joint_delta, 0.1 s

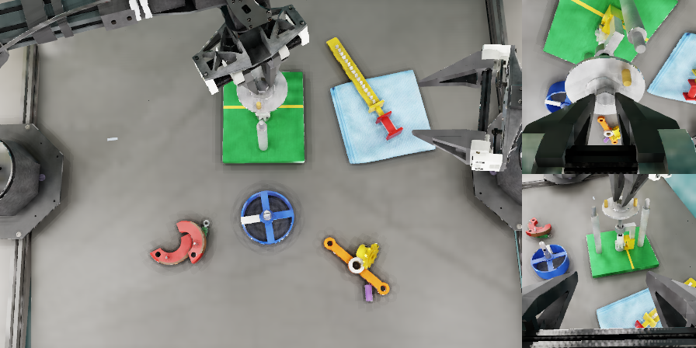R joints -12 -64 72 4 14 -5, 48 -220 227, 17 92 -36, 98 -19 -1, 62. L joints 19 21 -12 -11 79 -97, 116 0 164, -17 -11 -98, 47 -88 2, 17. Camera -152 -14 805, 20 2 -98, -1 -100 -3

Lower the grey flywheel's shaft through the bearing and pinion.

L502513508499491504483
